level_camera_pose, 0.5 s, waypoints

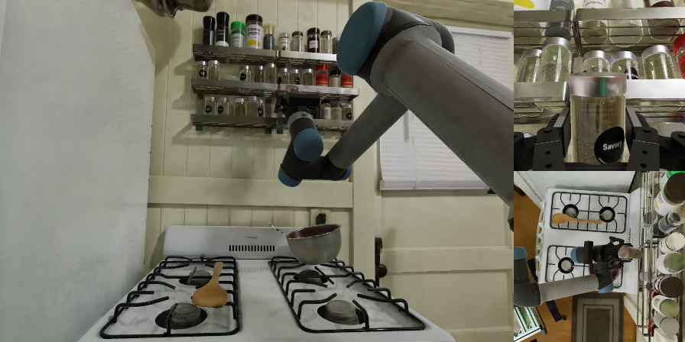R 112 -326 887, -8 -71 70, 99 0 12, 40. Camera 229, 0 -8 100, 100 -2 0
R528419472492429570599500512040

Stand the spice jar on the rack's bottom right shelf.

R527418478493417556599500512000
